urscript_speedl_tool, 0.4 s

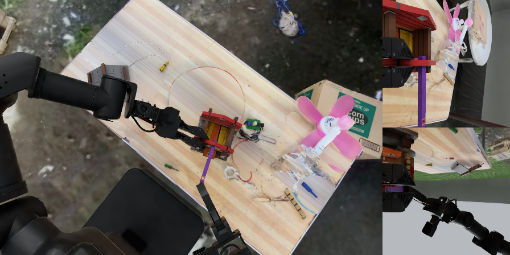R 32 797 -63, -44 0 90, 0 -100 0, 11. L 42 802 98, 82 50 -28, -33 0 -95, 12. Camera 985, 0 98 18, 100 0 0

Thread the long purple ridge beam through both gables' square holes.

speedl(in_tool([-0.018, 0.000, 0.018, 0.00, 0.00, 0.00]), a=5) # right
rq_move(255) # right
speedl(in_tool([0.000, 0.000, 0.000, 0.00, 0.00, 0.00]), a=5) # left
rq_move(255) # left
